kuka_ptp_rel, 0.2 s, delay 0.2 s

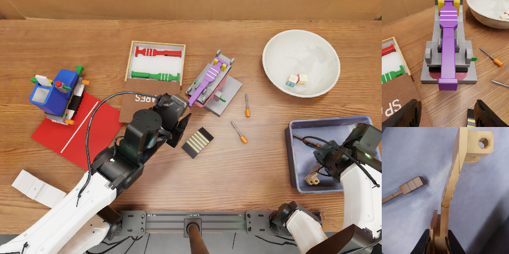R joints -35 68 34 -38 6 20, 184 -403 76, 20 -28 -94, -83 -56 -1, 13. L joints -35 62 35 -3 -1 1, 290 44 205, 71 -50 -50, -58 -82 -1, 41. Camera 55 23 816, 30 -1 -95, 0 -100 1

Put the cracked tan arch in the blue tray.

R: PTP_REL {A1 -0.03, A2 -0.01, A3 -0.04, A4 0.23, A5 0.13, A6 0.22}
R: GRIP(27.8)
L: GRIP(41.6)
